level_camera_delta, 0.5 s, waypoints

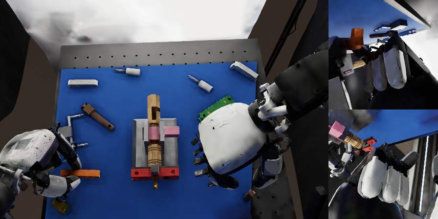R 135 556 148, 19 63 -75, 97 -25 4, 21, tips 47 97 65, 49 49 71, 27 75 4, 40 74 -11, 54 71 -26. L -172 646 190, 88 48 4, -5 0 100, 11, tips 31 -93 69, 27 -57 71, 13 -73 13, 26 -76 -3, 41 -77 -15. Camera 684, 0 89 46, 100 0 0

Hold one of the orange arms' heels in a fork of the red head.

R500500500500500500506t500499500i500501500 L497482502501499501489
